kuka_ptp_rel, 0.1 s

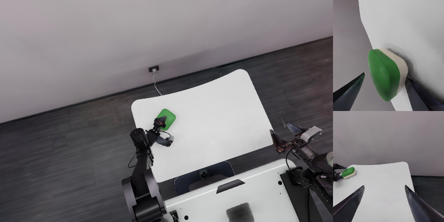R joints 9 6 2 -11 -4 9, 236 -260 203, 93 20 -30, 15 -97 -18, 88. L joints 4 124 50 28 44 128, 428 210 45, 51 -66 -55, -34 43 -84, 87. Camera 330 220 867, 18 -6 -98, -31 -95 0

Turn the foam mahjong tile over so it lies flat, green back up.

L: PTP_REL {A1 1.70, A2 -1.56, A3 -1.17, A4 -1.64, A5 1.18, A6 1.84}
L: GRIP(87.6)
